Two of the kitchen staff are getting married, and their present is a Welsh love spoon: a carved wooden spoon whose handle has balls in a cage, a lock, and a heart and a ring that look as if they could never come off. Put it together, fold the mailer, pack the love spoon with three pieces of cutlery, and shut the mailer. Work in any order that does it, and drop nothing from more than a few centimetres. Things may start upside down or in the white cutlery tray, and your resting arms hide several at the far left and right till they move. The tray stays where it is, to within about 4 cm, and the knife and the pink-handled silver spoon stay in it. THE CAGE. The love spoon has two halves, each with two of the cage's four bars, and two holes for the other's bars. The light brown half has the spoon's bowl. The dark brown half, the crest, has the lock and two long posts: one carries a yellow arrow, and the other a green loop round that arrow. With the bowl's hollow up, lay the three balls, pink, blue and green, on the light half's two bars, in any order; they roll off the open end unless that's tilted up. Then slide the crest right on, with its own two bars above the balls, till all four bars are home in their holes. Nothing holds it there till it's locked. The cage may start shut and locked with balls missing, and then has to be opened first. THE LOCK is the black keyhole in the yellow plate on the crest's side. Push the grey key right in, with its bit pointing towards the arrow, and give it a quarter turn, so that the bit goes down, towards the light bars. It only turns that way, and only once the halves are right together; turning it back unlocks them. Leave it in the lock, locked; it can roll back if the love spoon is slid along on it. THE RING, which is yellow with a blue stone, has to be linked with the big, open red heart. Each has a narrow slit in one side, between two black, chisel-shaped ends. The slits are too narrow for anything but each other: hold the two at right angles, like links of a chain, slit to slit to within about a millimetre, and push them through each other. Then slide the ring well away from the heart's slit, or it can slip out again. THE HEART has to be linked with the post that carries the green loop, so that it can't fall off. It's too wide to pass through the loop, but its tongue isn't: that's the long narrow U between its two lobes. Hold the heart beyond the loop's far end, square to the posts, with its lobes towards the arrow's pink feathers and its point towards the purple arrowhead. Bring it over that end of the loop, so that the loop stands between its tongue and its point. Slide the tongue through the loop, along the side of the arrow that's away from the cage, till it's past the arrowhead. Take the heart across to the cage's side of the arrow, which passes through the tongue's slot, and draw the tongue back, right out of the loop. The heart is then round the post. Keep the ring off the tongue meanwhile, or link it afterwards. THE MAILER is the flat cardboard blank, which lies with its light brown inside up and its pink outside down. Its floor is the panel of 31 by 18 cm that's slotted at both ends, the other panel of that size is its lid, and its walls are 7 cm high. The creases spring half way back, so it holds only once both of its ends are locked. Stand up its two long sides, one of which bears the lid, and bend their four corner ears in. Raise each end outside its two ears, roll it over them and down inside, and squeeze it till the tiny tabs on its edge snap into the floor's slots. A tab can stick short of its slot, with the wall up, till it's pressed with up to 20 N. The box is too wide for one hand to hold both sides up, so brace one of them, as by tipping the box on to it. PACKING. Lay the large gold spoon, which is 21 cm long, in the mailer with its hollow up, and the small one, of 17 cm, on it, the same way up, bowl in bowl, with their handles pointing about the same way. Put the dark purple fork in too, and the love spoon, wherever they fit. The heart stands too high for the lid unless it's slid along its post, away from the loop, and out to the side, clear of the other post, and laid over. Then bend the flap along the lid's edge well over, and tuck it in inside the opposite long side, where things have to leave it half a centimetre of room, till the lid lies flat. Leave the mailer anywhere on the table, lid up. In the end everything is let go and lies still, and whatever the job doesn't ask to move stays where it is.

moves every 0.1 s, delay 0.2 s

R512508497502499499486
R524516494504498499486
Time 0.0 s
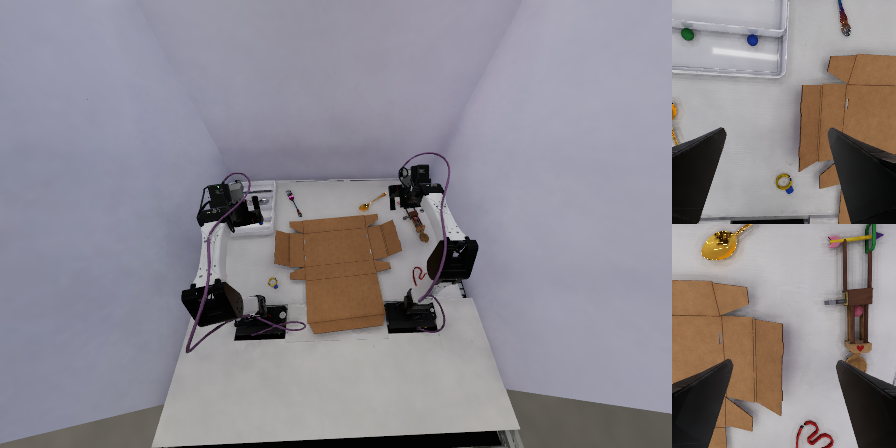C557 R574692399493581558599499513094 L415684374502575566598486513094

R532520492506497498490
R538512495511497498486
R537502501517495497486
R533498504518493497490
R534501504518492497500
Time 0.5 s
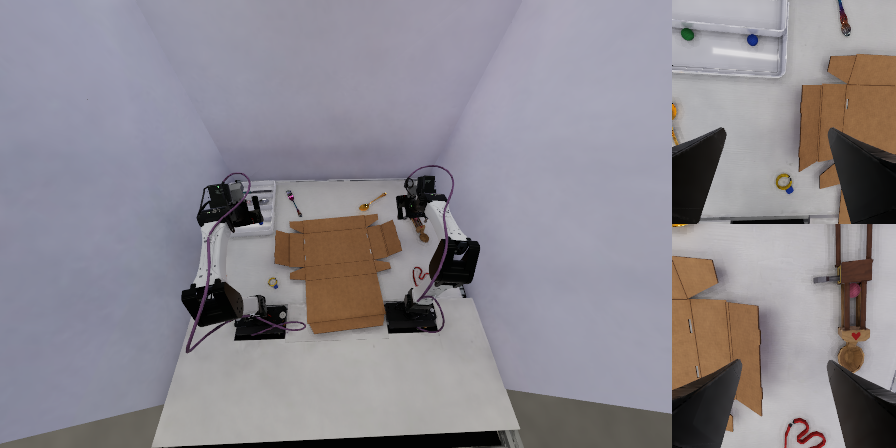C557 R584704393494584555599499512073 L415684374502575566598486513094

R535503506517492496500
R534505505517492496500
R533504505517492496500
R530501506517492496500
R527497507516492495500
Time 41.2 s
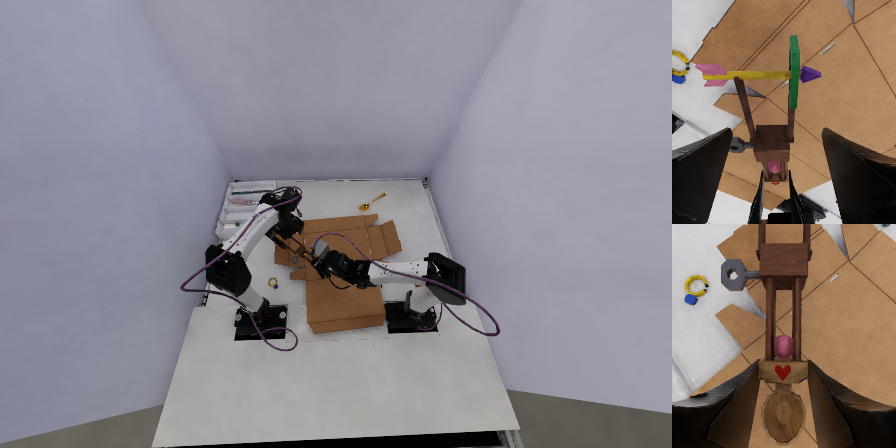C557 R481709338429548552559499581040 L455701359485598515560497580082

R497491507503503505490 L495498504503502505500
R499493506503503503490 L496498503502502504500
R501496505502503502490 L498498503502502502500
R503499505501503500490 L499498502
R503499504501503500490 L500499502
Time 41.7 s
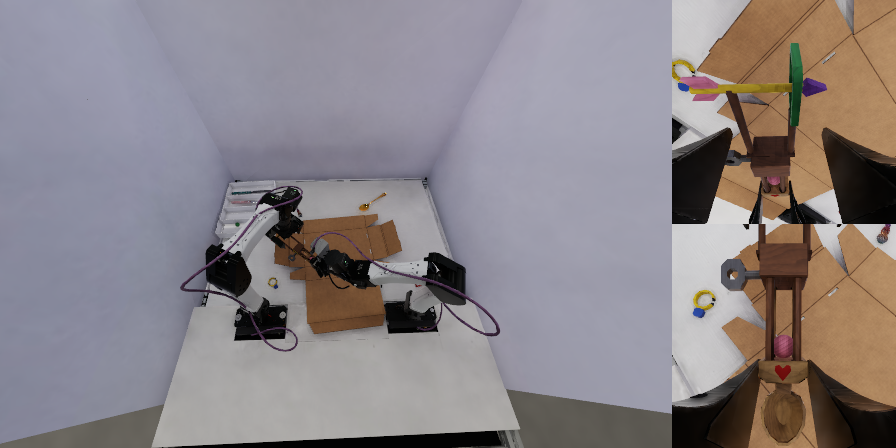C557 R479707339427543553559500581040 L453701360480597517560499580082

R503500504501503500490 L500499502
R503500504501503500490 L500499501
R503500504501503500490
R503500504501503500490
R503500504501503500490 L500498501
R503500504 L500498501
R503501503 L500498501
R502501502 L500498501
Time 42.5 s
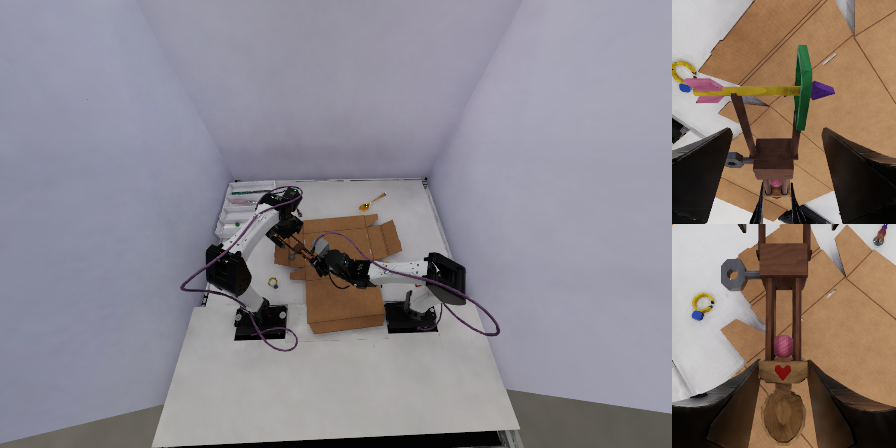C557 R479706340427542554560500580040 L453701360480597517560499580082

R502502501 L500498501
R502502501 L500498501
R502502500 L500498501
R502502500 L501498501
R502502500 L501498501
R502502500
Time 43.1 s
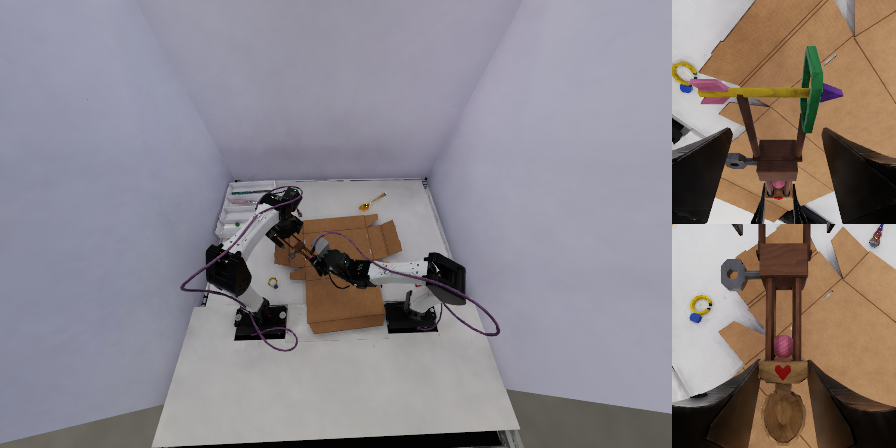C557 R479706340428542555560500580040 L453701360479596517561499580082

R502502500 L501498501
R502502500 L501498501
R502502500 L501498501
R502502500
R502502500
R502502500
R502502500
R502502500
R502502500
R502502500
R502502500
R501502500
R501502500
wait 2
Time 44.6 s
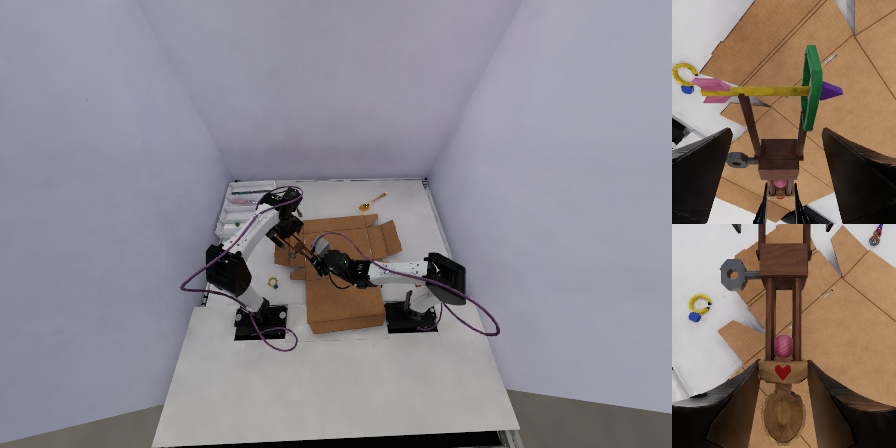C557 R479706340428542555561500580040 L453701360479596517561499579082

L500499501501500500460
L500499501501500500460
L500499501501500500460
L500499500500500500460
L500499500500500500460
L500499500500499500460
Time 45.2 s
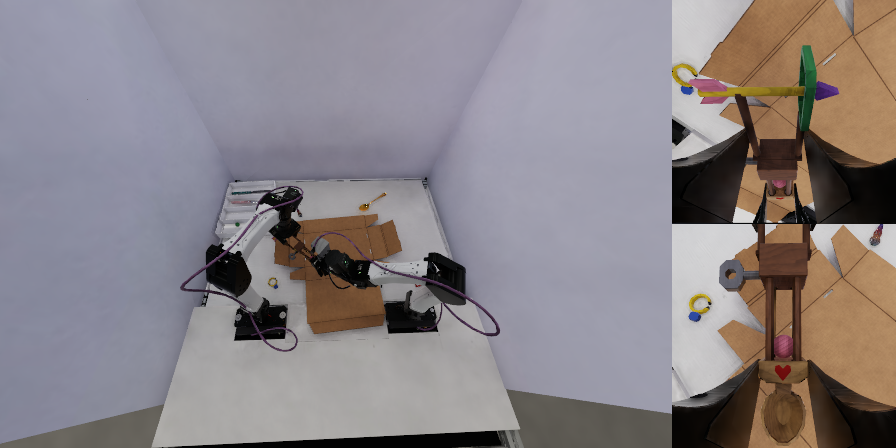C557 R479706340428542555560500580040 L453701360479596517562499579049

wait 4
R500501499 L497499500
R500501498 L495500501
R499501497 L493500502499500499490
R499501497500499499490 L492500502
R499501496 L489500502498500499490
R499502495 L488501502
R499501496 L490501501
R499501496 L490501501
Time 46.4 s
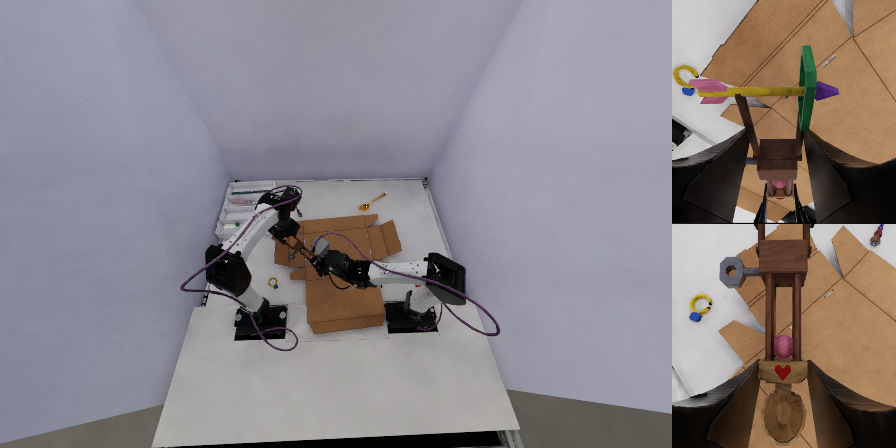C557 R479706340428542555560500580040 L452701361480596517562499579049

R500502497 L491501501
R500502497 L492501501
R500502497 L492501501
R500502497 L492501501
R500502497 L491501501
R500502497 L491501501
R500501497 L492501501
R500502498 L493500501
L496501500
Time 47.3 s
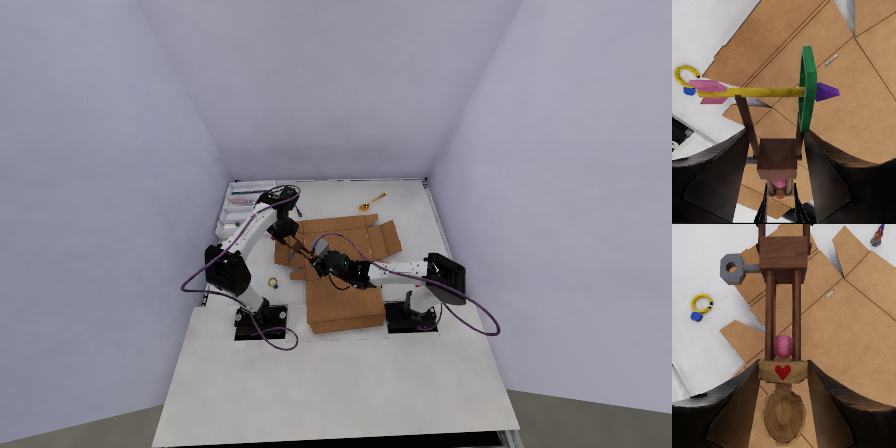C557 R479706339428542555560499580040 L451701361481597516562499579049

L498501500
L498501500
L498500500
L498501500
L498501500
L498501500
L498501500
L498500500
L498500500
L498501500
L498501500
L498500500
L498501500
L498501500
R500500499 L496500501499499500490
R500500499 L494500501
R499501498 L492500502
R499500497 L492500501499499499490
R499499498500499500490 L493500501
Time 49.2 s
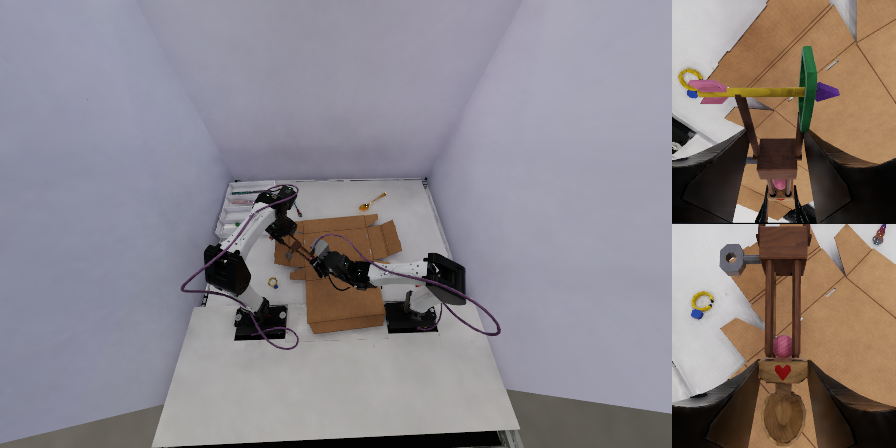C557 R479707339428542554560499580040 L449701361480597516561500579048

R498499497 L494500500
R498499497 L495500500498500498490
R498499497 L496501500
R497499497
R498499498 L502500499
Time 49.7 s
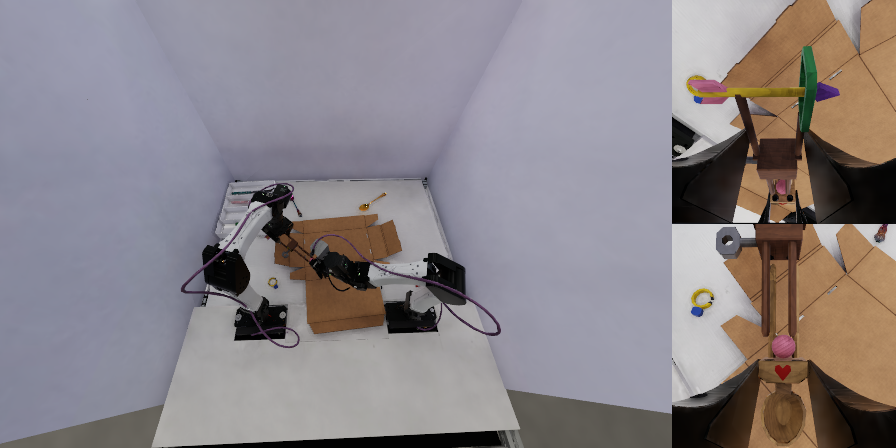C557 R479707338428543554560499580040 L445701362479597515560501580048

R498499498 L504500498
R498499499 L505500498
R498499499 L505501498
R498499499 L505500498
R498499499 L505500498
R498499499 L505501498499500497490
R499499499 L505501498
R499498500 L505500498
R499498500 L505500498
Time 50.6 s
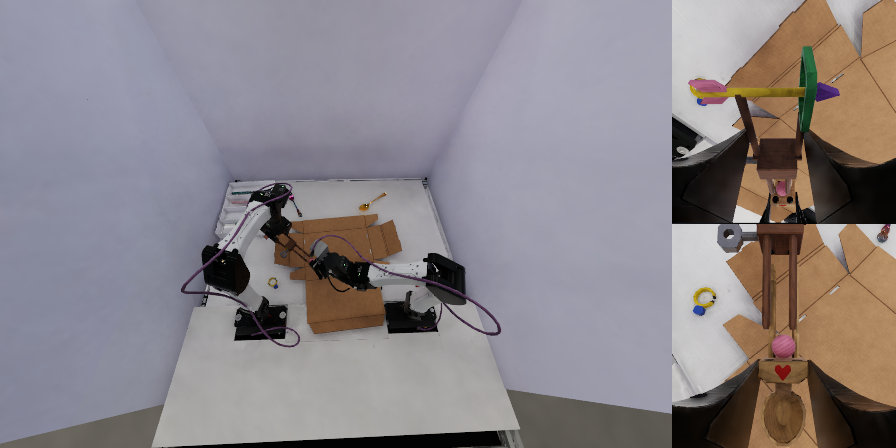C557 R479707337427543554559499581040 L444701362479597514560501580048

R499498500 L505501498
R499498500 L505500498
R499498501 L505500498
R499498501 L505500498
R500498501 L505500498
R500498501 L505500498
R499498501 L505501498
R499498501 L504500498
R499498501 L503500499
R499498501 L502500499
R499498501
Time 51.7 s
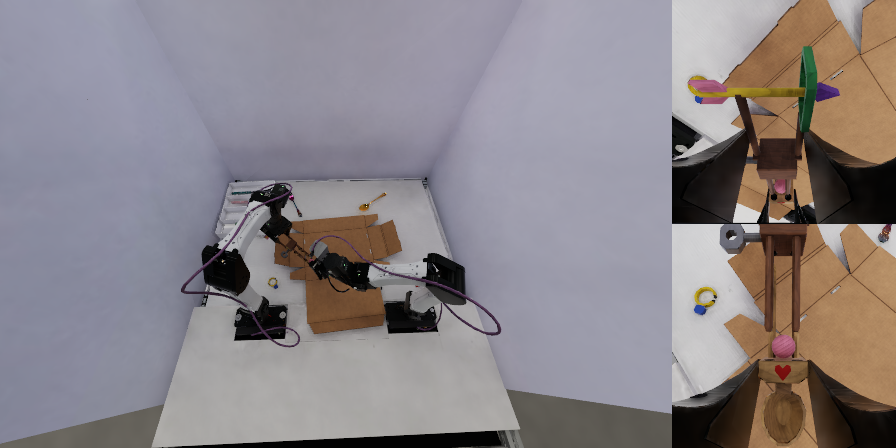C557 R479707337427543553559499581040 L444701362481597514560500580048

R499498501
R499498501
R499498501
R501501500500500499490 L500500499499499498490
R503504499499500498490 L499500500499498496490
R504506499499500497490 L499500500498498495490
R506508498499500495490 L499500500498498494490
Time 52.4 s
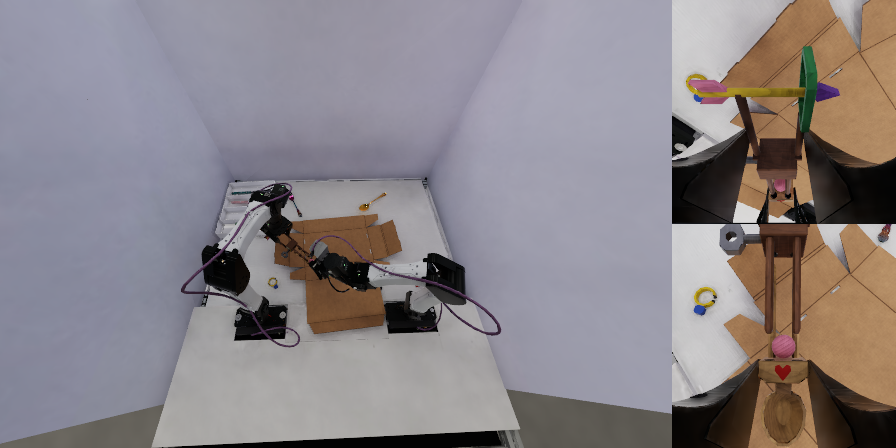C557 R479707337427543554559499581040 L445701362482598513560500580048

R507510498498500494490 L500500500498499493490
R508511498498500494490 L500500500498499493490
R506509498498500495490 L501500500499500495490
R505506499499500496490
R503505499 L502500499
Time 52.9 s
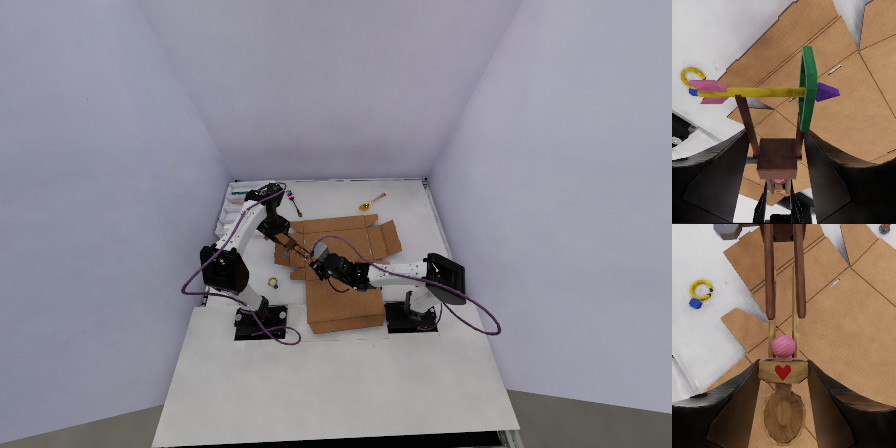C557 R480709337429546553559498581040 L444701362489599511557497582048

R503503499
R502503499
R502502499
R502502499
R502502499
R502502500
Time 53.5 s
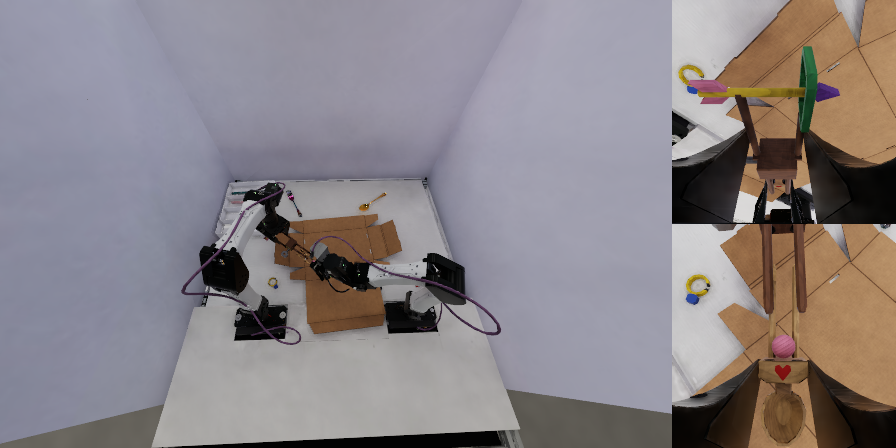C557 R480710337430548553559497581040 L444701362491599511557497582048

R502502499
R502502499
R502502499
R502502499
R502502499
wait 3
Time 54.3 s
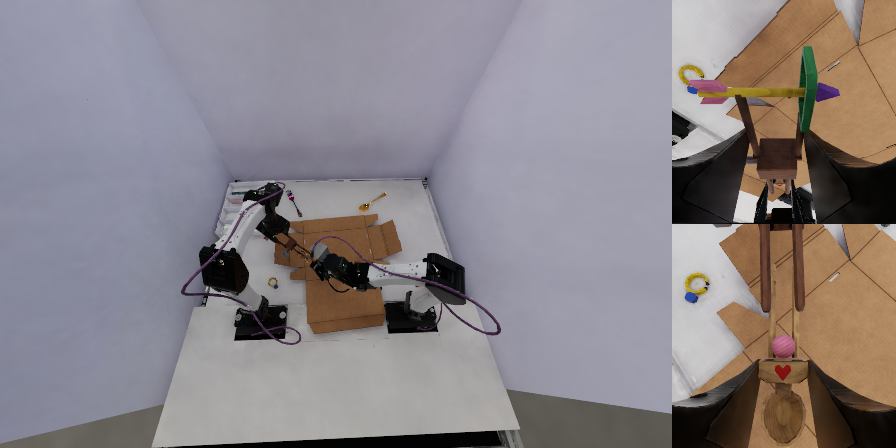C557 R481710337430548553559497581040 L444700362491599511558496582048

hold
R499498500
R499498501
R499498501
R499498501
R499497501
R499498501
R499498501
R499497501 L487492501499503500490
R499497501 L475485503498506500490
R499497501 L466495499497511500490
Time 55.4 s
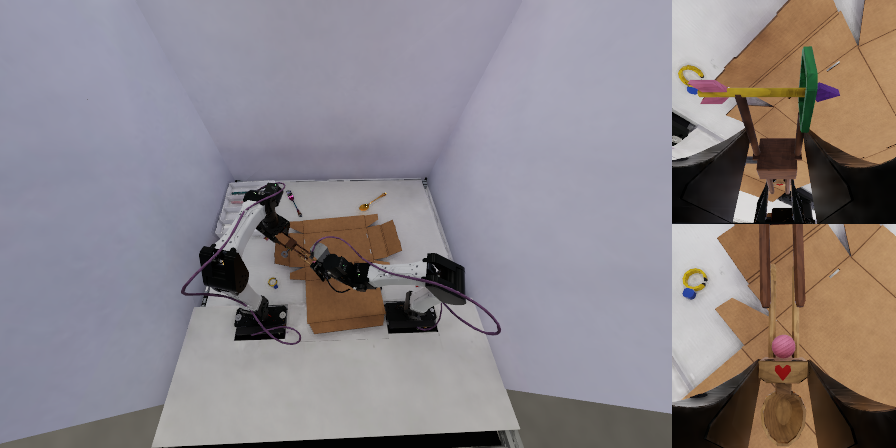C557 R481711336431549553559496581040 L444701362491599511558496582048

R499497501 L465506495496516499490
R498497501 L471519488495519499490
R498497501 L473527484494521499490
R499497501 L473529487496522498490
R499497501 L473526492498521498490
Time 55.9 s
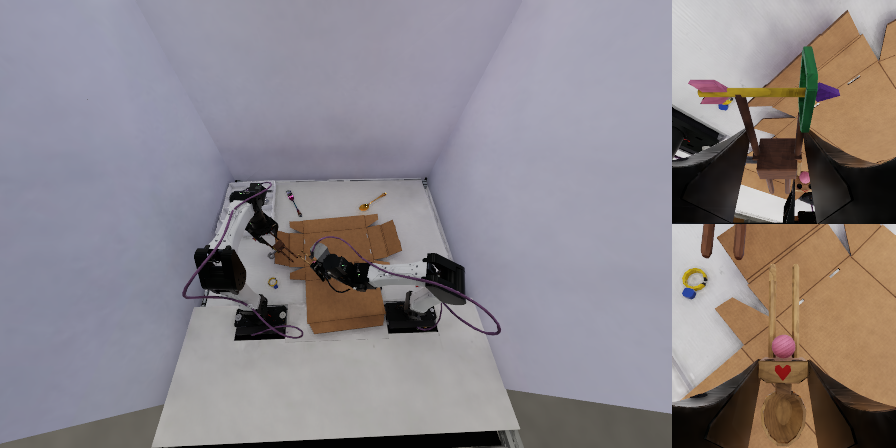C557 R481711336431549553559496581040 L431703360492599506565500576048

R499498501 L472527494499521498490
R499498501 L471528494499522498490
R499498501 L472528494498521498490
R499498501 L471529494498521498490
R499498501 L471531494497522498490
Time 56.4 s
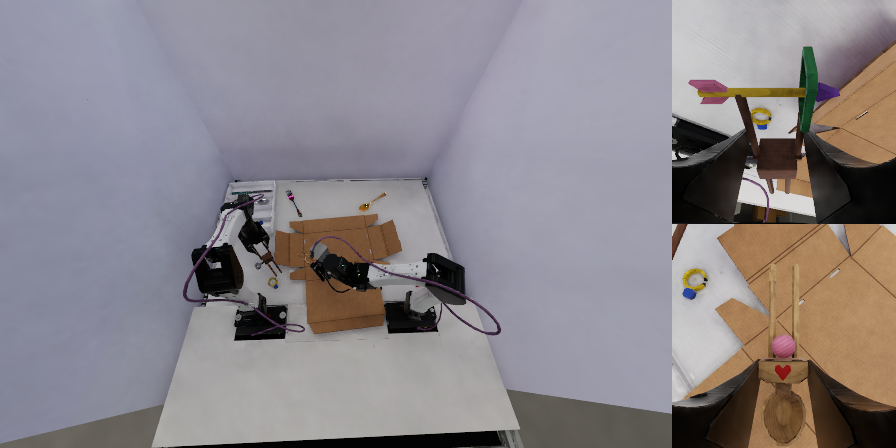C557 R481711336431549553559496581040 L420714354496600502579502561048

R499498501 L472533493496521498490
R499498501 L479536495496518498490
R499498501 L486534498497514498490
R499498501 L492531501499510499490
R499498501 L495523502499507499490
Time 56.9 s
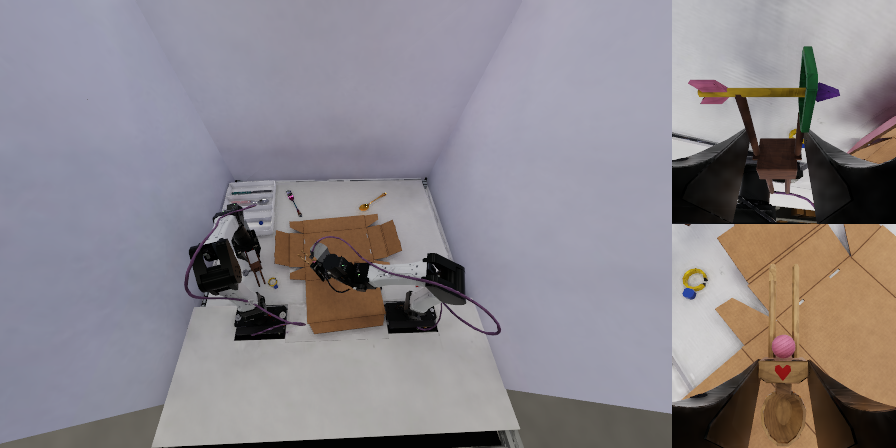C557 R481711336431549553559496581040 L410724350498600499590502544048

R499498501 L497520503500504499490
R499498500 L499517503499503499490
L500518501
L501517500
L501515499
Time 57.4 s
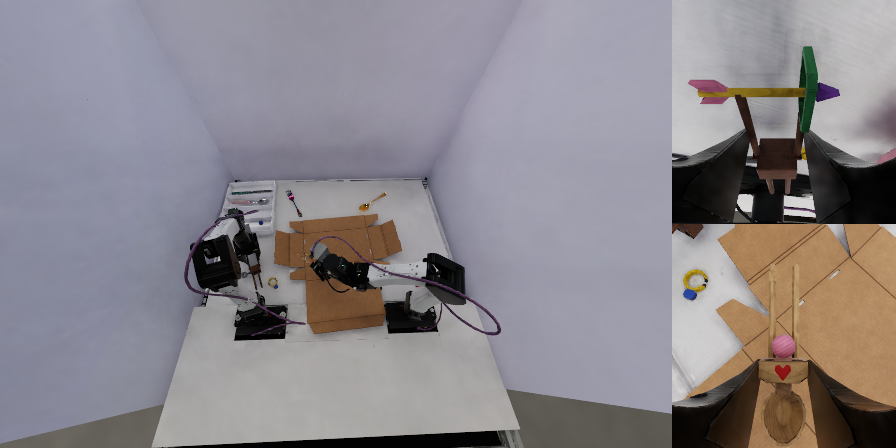C557 R481711337431549553559496581040 L408731350498600500592502538048

L501514500
L502515499
L502515499
L502513498497500498490
L502509499
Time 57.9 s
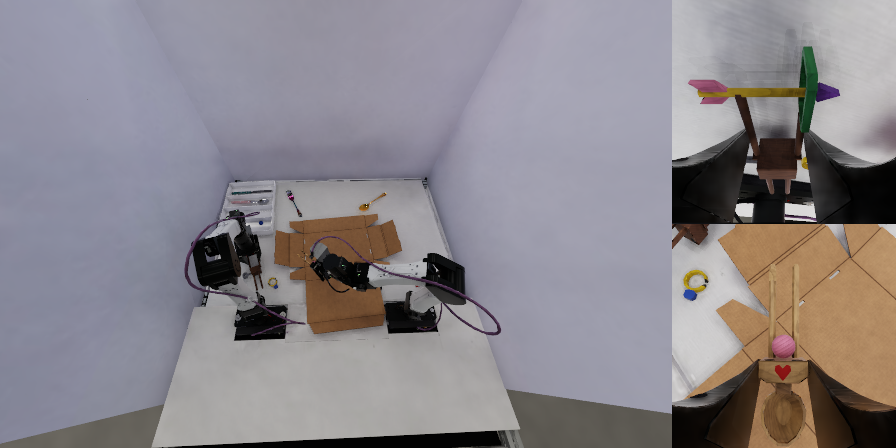C557 R481711337431549553559496581040 L408735350498600500593502538048

L502507499
L502506498
L502506498
L502506498
L502505498
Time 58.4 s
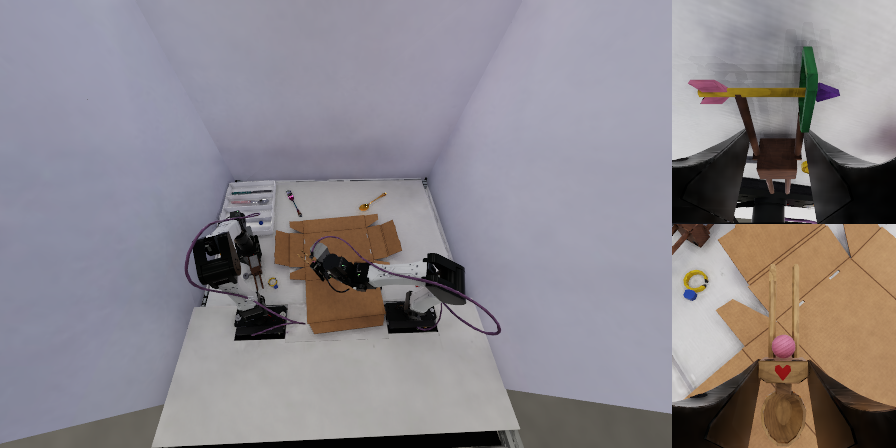C557 R481711337431549553559496581040 L408736350498600500593502538048

L501504498
L501503499
L501503499
L501503498
L501503498
L501503498
L501503498
L501503498
L501503499
L501502499
hold
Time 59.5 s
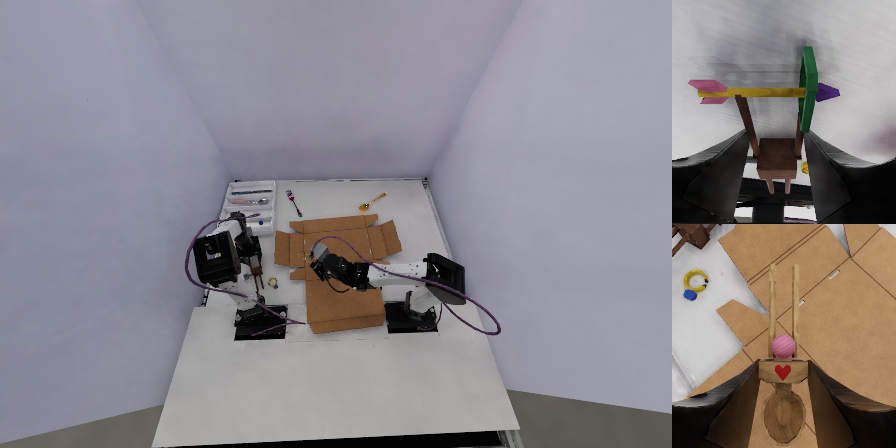C557 R481711337431549553559496581040 L408737350499600499593501538048

hold
hold
L501501499500501500520
L501501499500501500520
L501501499500501500519
hold
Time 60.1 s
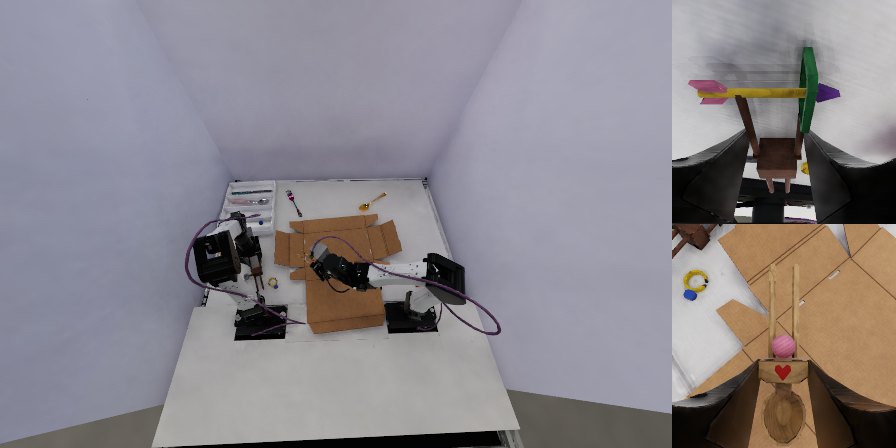C557 R481711337431549553559496581040 L408737350499600498593501538057

hold
hold
hold
hold
hold
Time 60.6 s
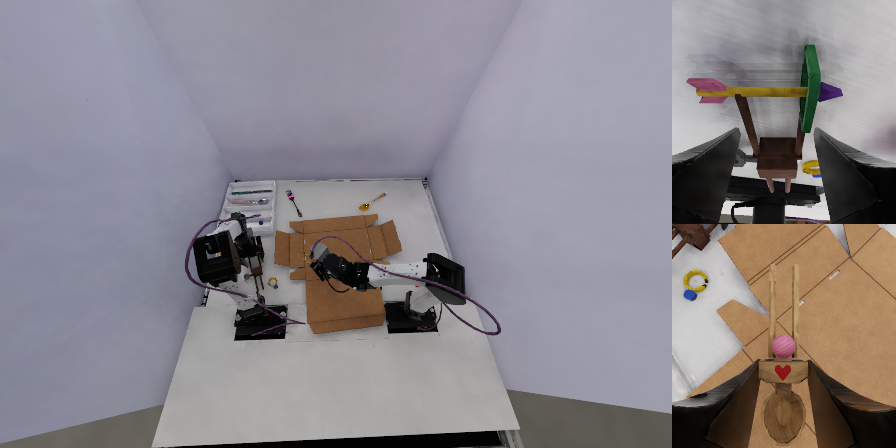C557 R481711337431549553559496581040 L408737350499600498593501537067

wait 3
L500481501
L500463500
L499453510504501501500
L498447522510502502500
L498458534516504504490
L499472539519506504490
L500481545521508504486
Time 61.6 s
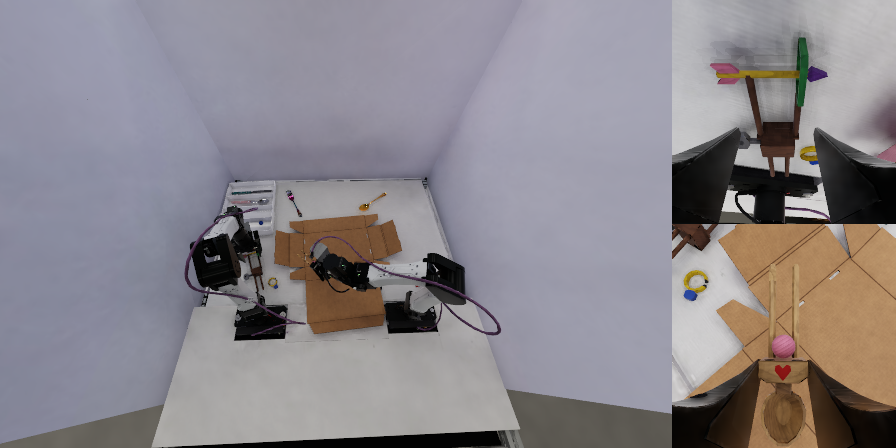C557 R481711337431549553559496581040 L407728353498600503593501537066

L498483553525509505492
L496482560528509506489
L496480564530509507493
L496479565531509507495
L496479564532508506500
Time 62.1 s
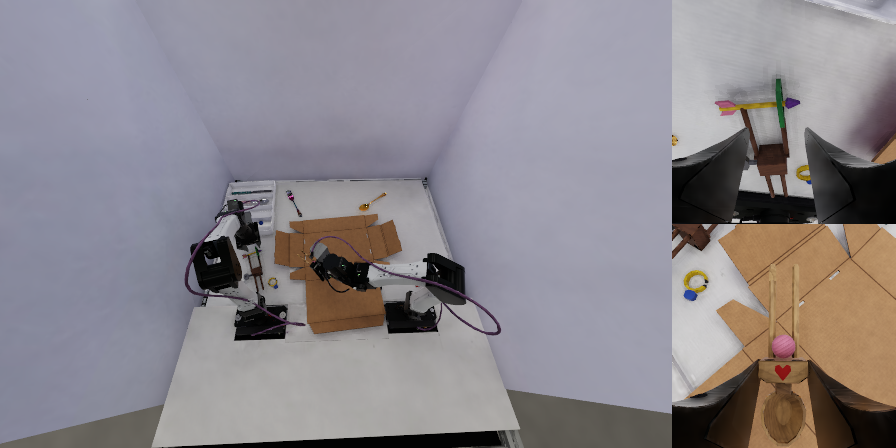C557 R481711337431549553559496581040 L407725365495597522596499529048

L496480563532509506500
L497480562531509506500
L498480549525507505500
L499480548524506505500
L499484543521506504500
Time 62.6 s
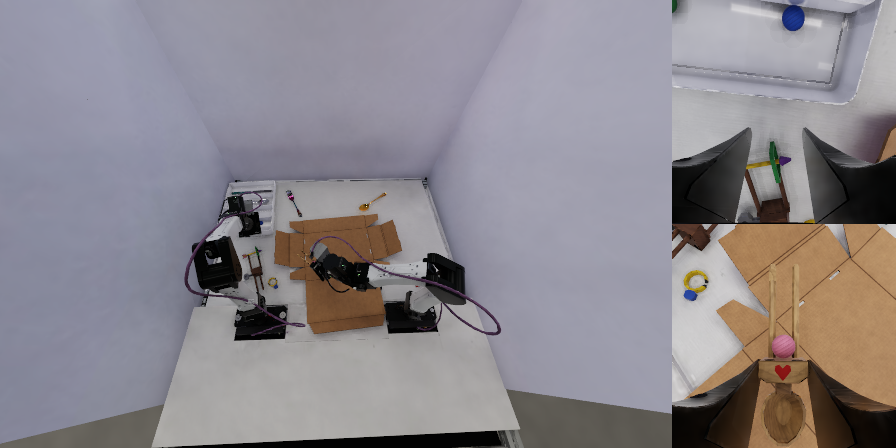C557 R481710337431549553559496581040 L405723383492587549598498519046

L500486541520506504500
L500488534516505503500
L500495528512504502500
L501500523509503502500
L501503521508502501500
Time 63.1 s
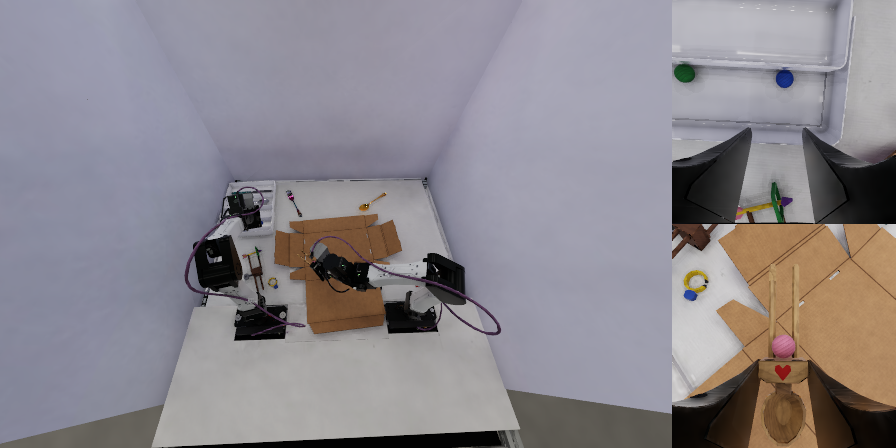C557 R481710337431549553559496581040 L404720394492576565599499513046

L501504518507502501500
L501502517507502501500
L501500518507501501500
L501500517507501501500
L501500516506501501500
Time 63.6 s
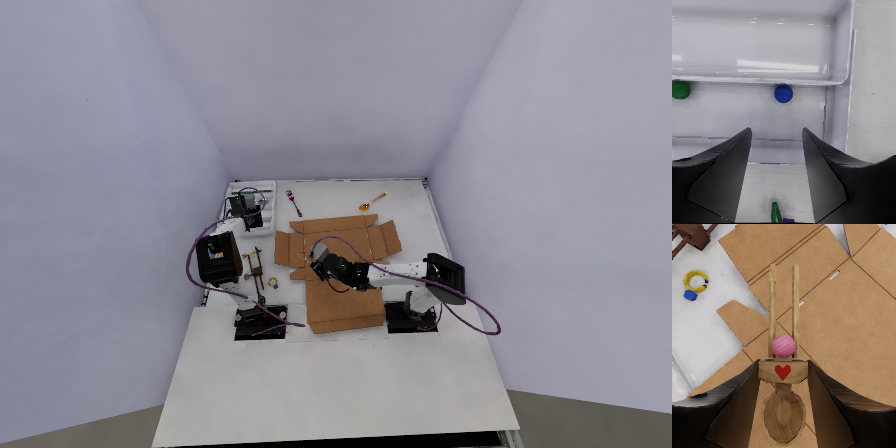C557 R481710337431549553559496581040 L404724398492573567599500512046

L501498514506501501500
L501496512505501501500
L501494511505501501500
L501494510505501501500
L501494510505501501500
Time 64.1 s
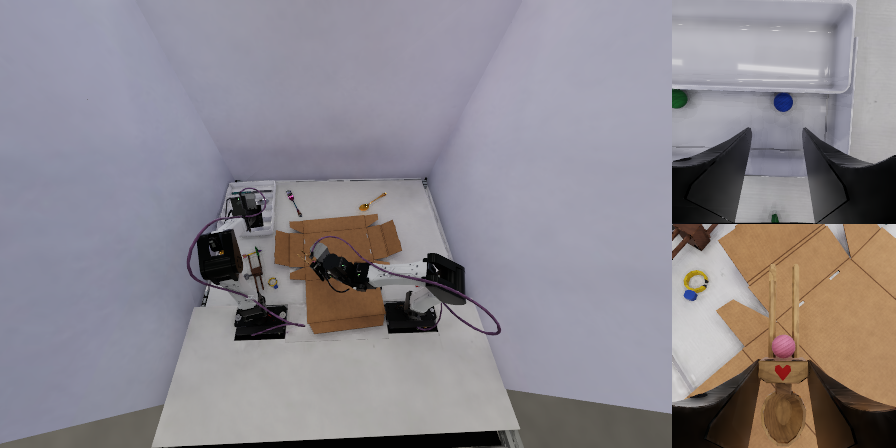C557 R481710337431549553559496581040 L404725399492572569599500511046

L501494509505501501500
L501495509504501501500
L501495509504501500500
L501494509504501500500
L501494509504501500500
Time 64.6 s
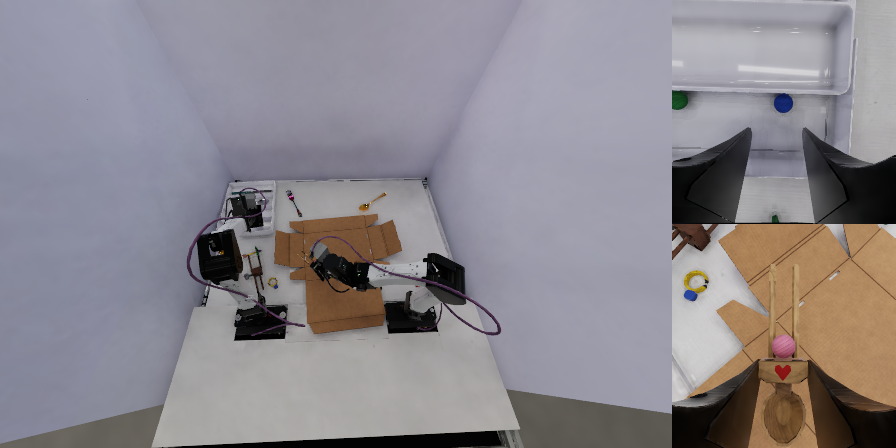C557 R481710337431549553559496581040 L404725400492572569599500511046

L501494509504501501500
L501494509504501501500
L501494509504500501500
L501494509504500501500
L501494509504500500500
L500495509504500500500
L500494509504500500500
L500494509504500500500
L500494509504500501500
L500494509504500500500
L500494509504500500500
L500494509504500500500
L500495509504500500500
L500494509504500500500
L500494508504500500500
L500494508504500500500
L500494508504500500500
L501504511504500500500
L501511513503500500500
L502517514503500500500
L502512511
